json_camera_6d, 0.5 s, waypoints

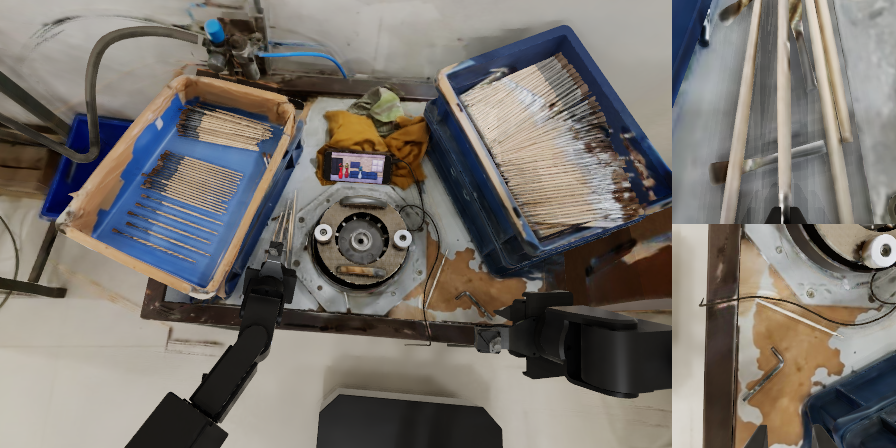R 237 136 571, -27 3 96, 1 -100 3, 17. L -132 87 884, 1 -43 90, 98 20 8, 3. Base. Camera 886, 1 -29 -96
{"right": {"position": [0.237, 0.136, 0.571], "rotation": [-0.964, -0.014, -0.266, 0.007, -1.000, 0.028], "gripper": 0.017}, "left": {"position": [-0.132, 0.087, 0.884], "rotation": [0.215, -0.881, -0.422, 0.977, 0.199, 0.081], "gripper": 0.003}, "base": [0.000, 0.000, 0.000]}

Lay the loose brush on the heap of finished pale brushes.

{"right": {"position": [0.253, 0.127, 0.590], "rotation": [-0.905, 0.167, -0.392, -0.114, -0.981, -0.155], "gripper": 0.017}, "left": {"position": [-0.133, 0.097, 0.845], "rotation": [0.217, -0.892, -0.397, 0.976, 0.197, 0.089], "gripper": 0.000}, "base": [0.000, 0.000, -0.003]}
